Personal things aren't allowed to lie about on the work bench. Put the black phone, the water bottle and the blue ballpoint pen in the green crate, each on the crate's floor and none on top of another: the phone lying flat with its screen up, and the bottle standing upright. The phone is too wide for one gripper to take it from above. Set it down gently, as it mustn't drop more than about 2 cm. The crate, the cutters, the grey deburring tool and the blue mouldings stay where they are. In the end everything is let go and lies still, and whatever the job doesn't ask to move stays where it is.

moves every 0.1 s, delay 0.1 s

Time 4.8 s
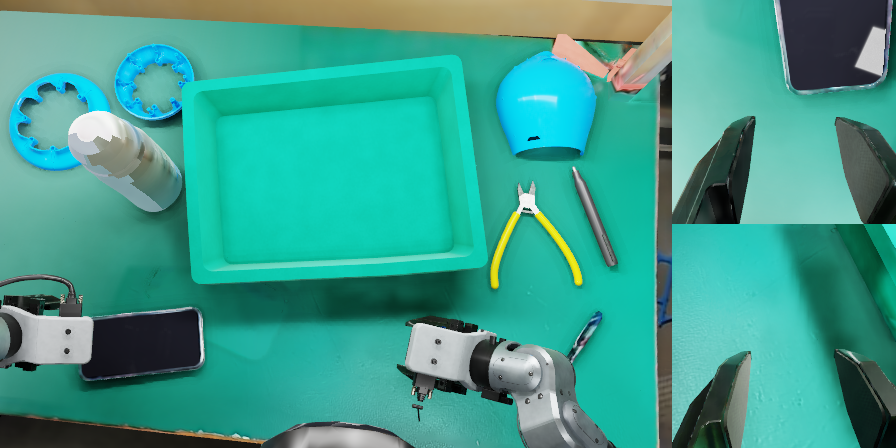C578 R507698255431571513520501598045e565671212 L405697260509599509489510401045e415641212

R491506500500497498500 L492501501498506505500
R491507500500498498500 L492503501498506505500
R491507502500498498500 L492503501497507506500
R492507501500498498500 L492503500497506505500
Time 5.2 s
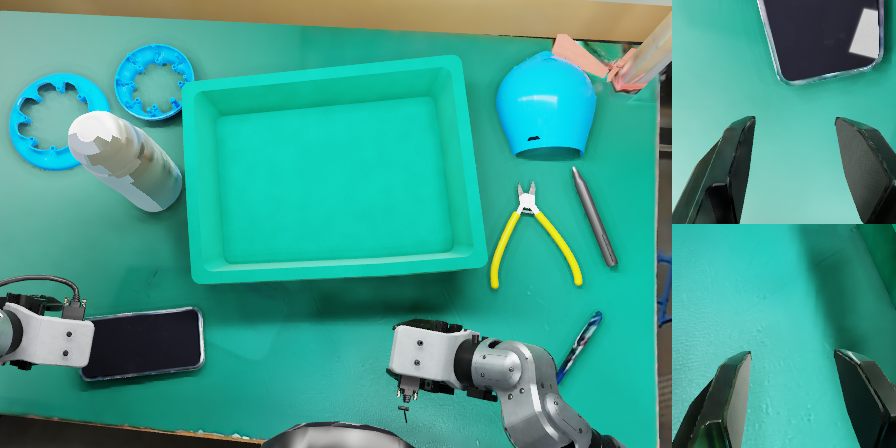C578 R504701254432573509516502599045e564672215 L403698259504600504481504402045e415639215

R493506501 L492503500497505505500
R494504502500498499500 L493501501498504504500
R495503503 L495502501499503503500
R496503503 L496503501
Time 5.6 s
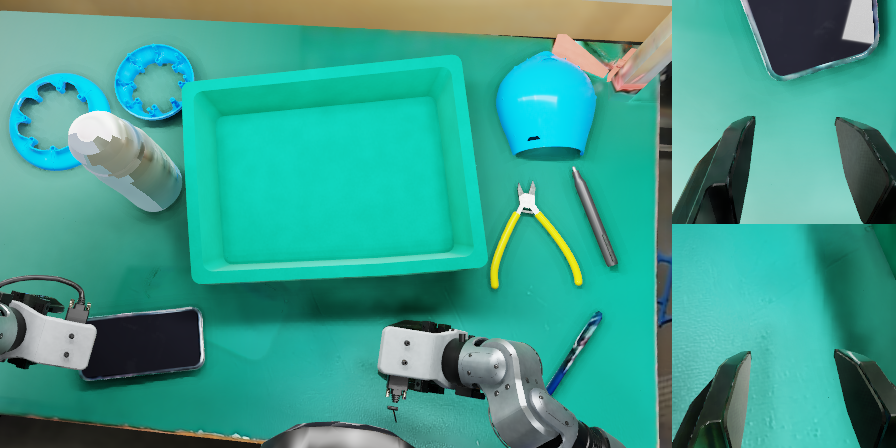C578 R502703254433574507513503599045e562673217 L402700258501600500475500403045e415638217

R496502502 L497503502
R496501504 L497503503
R496501504 L497503503501500502500
R497501504 L497503503
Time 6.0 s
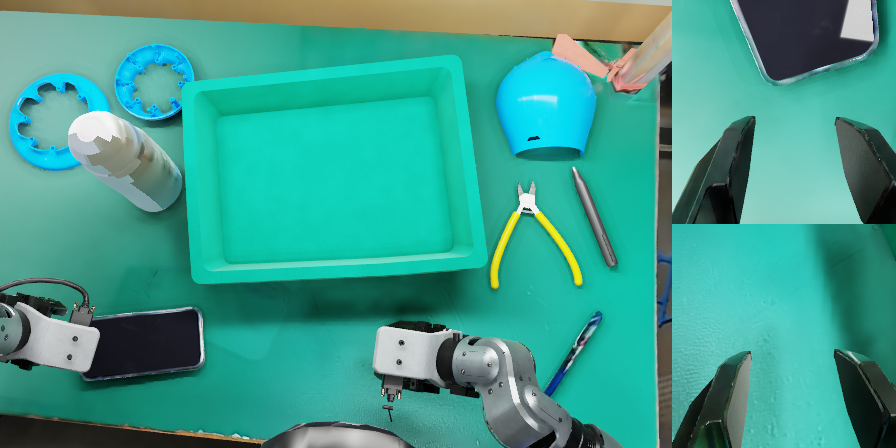C578 R501705253433574506513504599045e562673217 L402702258500600499473499404045e415639218

R497501504 L496503502
R497501504 L498502503501501501500
R496501504 L497502503
R496500504 L497503503
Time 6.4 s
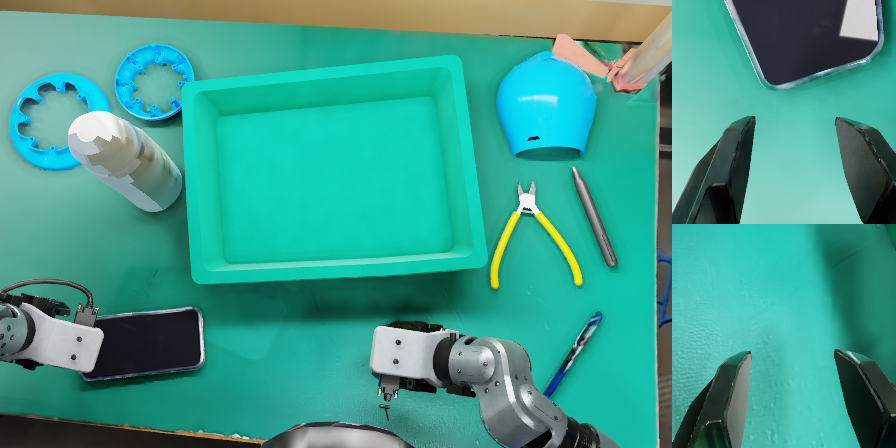C578 R500706253434574506513504599045e561673218 L402704258499600499473499404045e415640218

R496500504502499500500 L497503502
R497501504 L497502502500500502500
R496501504 L497502503
R497500504 L497500504
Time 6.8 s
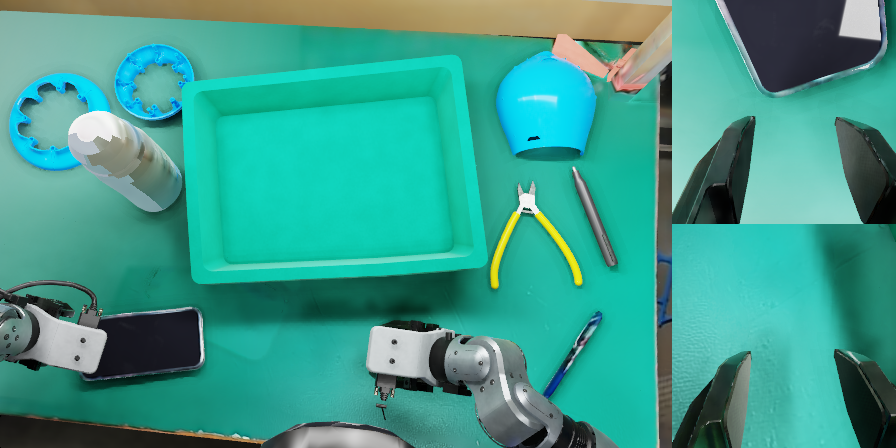C578 R499707253434575506513504599045e560674218 L402706258499600499472498404045e415642218

R498498504 L496499502
R499498504 L496497503
R499498503 L496497504
R499497504 L497497504
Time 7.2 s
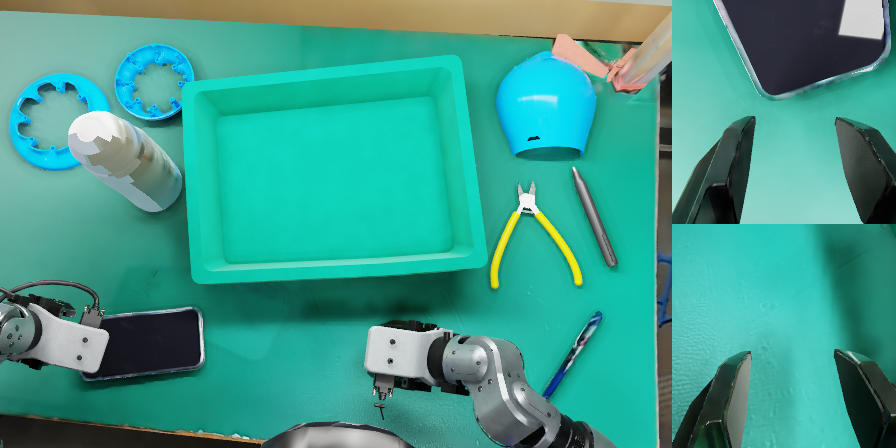C578 R499707253434575506513504599045e560674218 L402707258499600498472498404045e415642218

R499498503 L497496504
R499498502 L497497503
L498497503
L498497502
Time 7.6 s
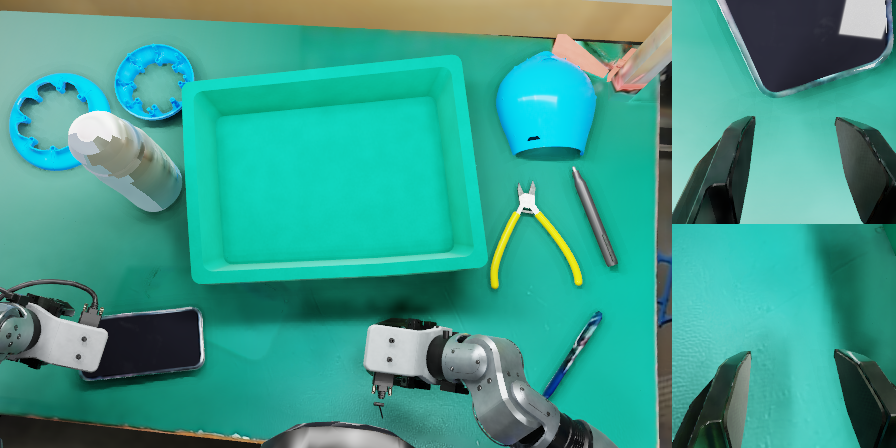C578 R498707254434574507513502599045e560674218 L401707258499600498473498404045e415642218

L499498501
hold
hold
hold
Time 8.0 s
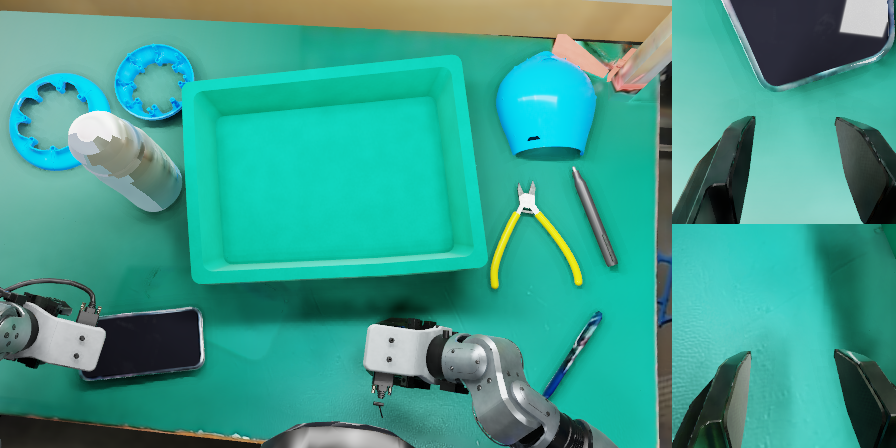C578 R498706254434574507513502599045e560674219 L401706258498600499473498404045e415643218

hold
L502506500
L503512500
L504517498
L503514496
L504513496
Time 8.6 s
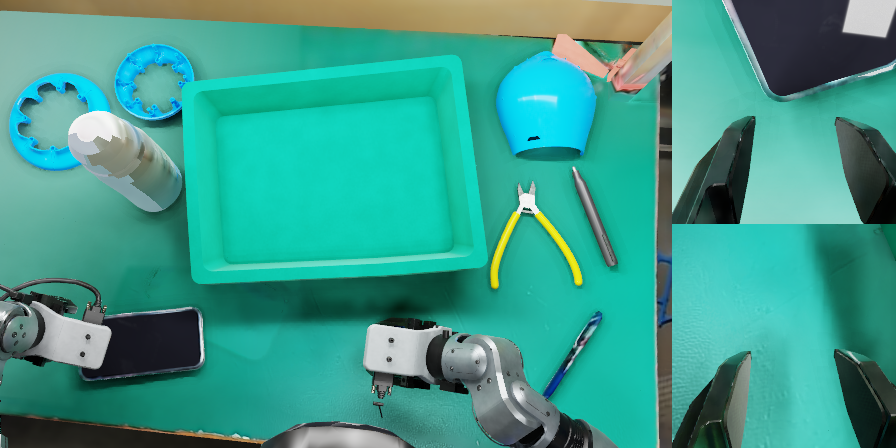C578 R498706254434574507513502599045e560674219 L401709259498600500473499404045e415645218

L508514496
L507512496
L510507496499501499500
L513504496499500497500
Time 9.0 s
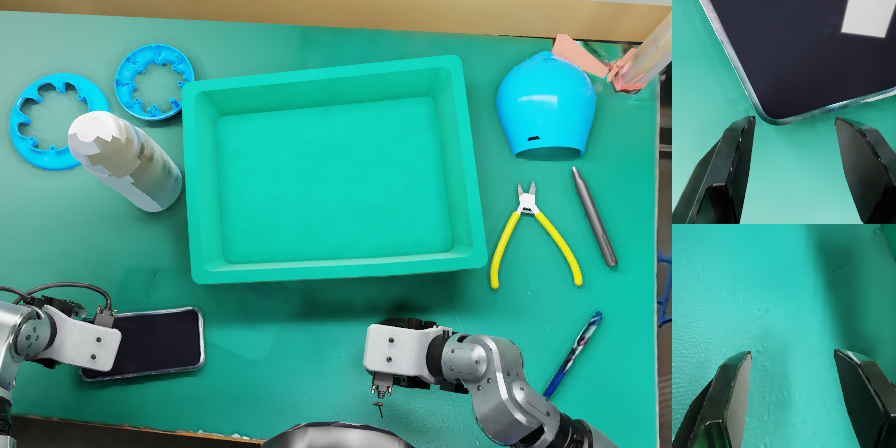C578 R498706254434574507513502599045e560674219 L403713258497600499473499404045e415646218

L518502495498500494500
L520501495498500492500
L522501496498499491500
L521501497498499492500
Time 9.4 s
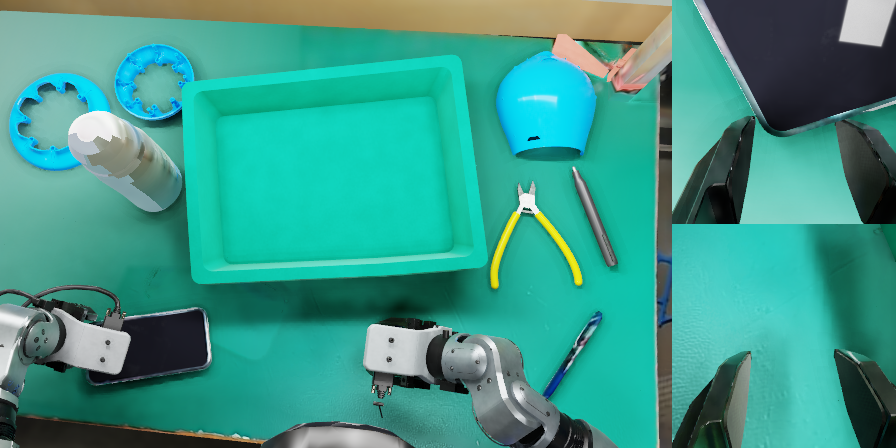C578 R498706254434574507513502599045e560674219 L407713257502600497474498404045e415646217

L522501497498499491500
L522502496499499491500
L523502495499498491500
L525502495498498491500
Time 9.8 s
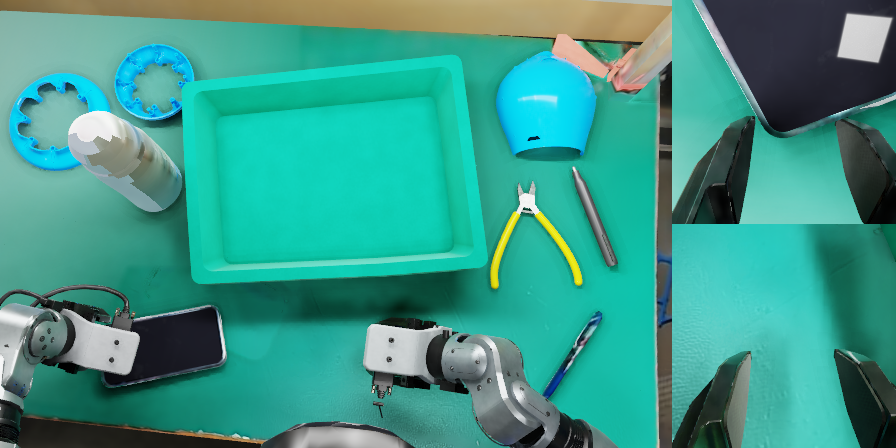C578 R498706254434574507513502599045e560674219 L413713255509599495475498403046e415646216

L521502497499499492500
L519501498499498492500
L521502497499498492500
L524502496499498491500
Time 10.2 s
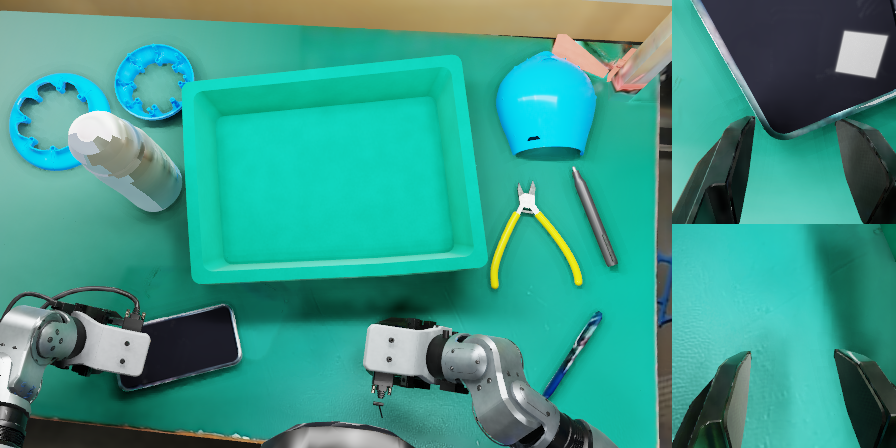C578 R498706254434574507513502599045e560674219 L418713255515599494477498403045e415646215

L523501495499498491500
L519501496499498492500
L521501496499498492500
L521501496499497492500
